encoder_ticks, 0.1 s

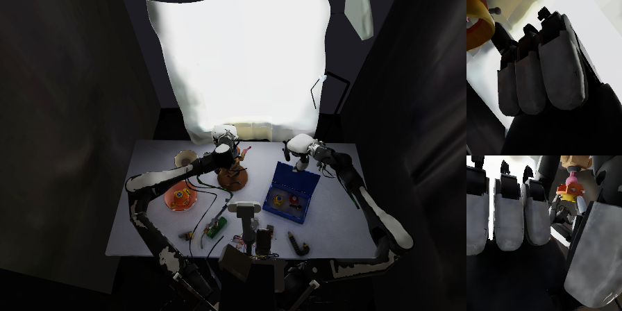R joints 6 -43 63 32 -30 -96, 445 -195 233, -27 50 -82, -88 -47 1, 35, tips 33 105 75, 35 44 80, 22 77 10, 38 76 -3, 52 74 -17. L joints -5 -77 58 61 72 -13, 494 58 250, 10 -49 -87, 98 20 0, 47, tips 32 -104 76, 32 -32 79, 21 -71 12, 36 -70 -1, 51 -70 -13. Camera -127 9 1200, 53 3 -85, 4 -100 -2
2118,1555,2768,2410,1706,953,35,33,105,75,35,44,80,22,77,10,38,76,-3,52,74,-17,1991,1169,2709,2742,2868,1896,47,32,-104,76,32,-32,79,21,-71,12,36,-70,-1,51,-70,-13

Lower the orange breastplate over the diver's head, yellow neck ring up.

2118,1555,2768,2410,1706,953,41,33,104,75,35,45,80,22,77,10,38,76,-3,52,74,-17,2004,1174,2705,2749,2859,1886,0,32,-104,76,32,-32,79,21,-71,12,36,-70,-1,51,-70,-13
